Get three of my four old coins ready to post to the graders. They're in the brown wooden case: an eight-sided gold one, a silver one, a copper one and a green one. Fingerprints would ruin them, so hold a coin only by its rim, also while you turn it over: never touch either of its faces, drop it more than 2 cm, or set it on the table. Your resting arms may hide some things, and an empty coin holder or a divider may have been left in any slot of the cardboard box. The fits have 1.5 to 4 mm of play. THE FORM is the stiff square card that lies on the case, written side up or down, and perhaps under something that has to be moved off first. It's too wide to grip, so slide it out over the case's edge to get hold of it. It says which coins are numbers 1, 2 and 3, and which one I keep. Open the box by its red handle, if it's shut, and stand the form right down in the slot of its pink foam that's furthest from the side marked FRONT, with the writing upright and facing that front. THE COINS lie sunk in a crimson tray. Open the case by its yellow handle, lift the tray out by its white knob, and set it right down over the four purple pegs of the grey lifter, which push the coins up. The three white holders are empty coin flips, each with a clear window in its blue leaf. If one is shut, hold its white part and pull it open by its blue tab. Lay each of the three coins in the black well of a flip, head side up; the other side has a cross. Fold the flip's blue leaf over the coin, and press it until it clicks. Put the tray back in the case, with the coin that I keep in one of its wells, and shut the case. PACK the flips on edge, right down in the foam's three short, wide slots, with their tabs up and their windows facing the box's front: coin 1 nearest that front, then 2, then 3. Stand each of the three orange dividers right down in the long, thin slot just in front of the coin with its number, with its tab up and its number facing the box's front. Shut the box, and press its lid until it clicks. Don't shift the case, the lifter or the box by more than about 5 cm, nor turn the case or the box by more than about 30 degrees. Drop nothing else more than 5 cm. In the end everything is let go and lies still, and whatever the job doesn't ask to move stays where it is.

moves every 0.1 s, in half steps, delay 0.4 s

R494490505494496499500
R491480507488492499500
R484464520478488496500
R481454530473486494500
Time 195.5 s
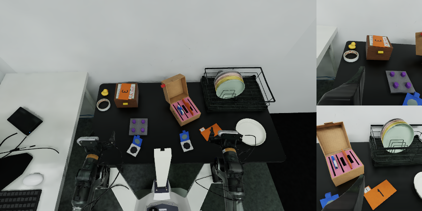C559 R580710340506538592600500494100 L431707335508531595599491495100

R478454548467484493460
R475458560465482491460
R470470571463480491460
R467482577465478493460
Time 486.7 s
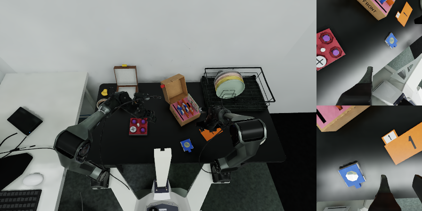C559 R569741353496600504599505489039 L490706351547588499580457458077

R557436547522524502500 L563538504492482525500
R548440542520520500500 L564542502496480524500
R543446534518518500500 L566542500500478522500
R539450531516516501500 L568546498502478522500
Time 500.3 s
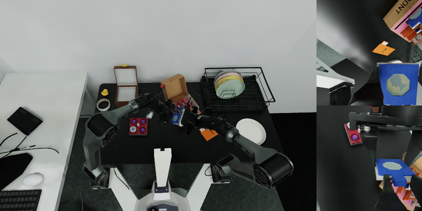C559 R526708353447573543536473589032 L520718358559581499539472588061

R500500498500498500485
R500500498500498500485
R500500498500498500485
hold
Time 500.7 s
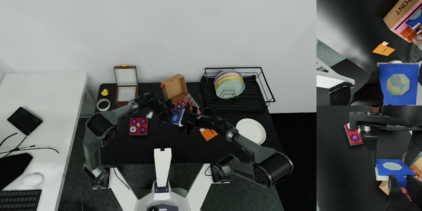C559 R526708353446572543536473589016 L520718358559581499539473588061

hold
hold
hold
L502500498500500500517
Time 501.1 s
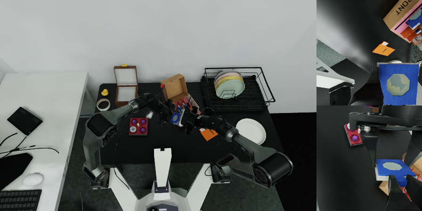C559 R526708353446572543536473589016 L520718358559581499539473588061

L502500498500500500517
L500500498500500500512
R502498504
R502498504
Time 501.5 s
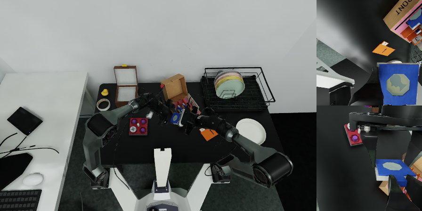C559 R526708353446572543535473590016 L520718358559581499539473588065

R502498504
R502498504
hold
hold
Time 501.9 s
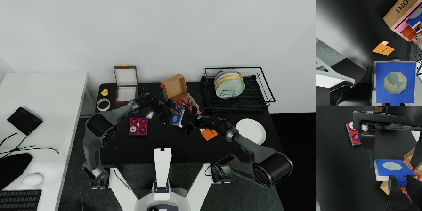C559 R526709352446573542534473590016 L520717358559580499539472588077

hold
hold
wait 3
R507504515499494492490 L490488501
R517508533499488484490 L480476502
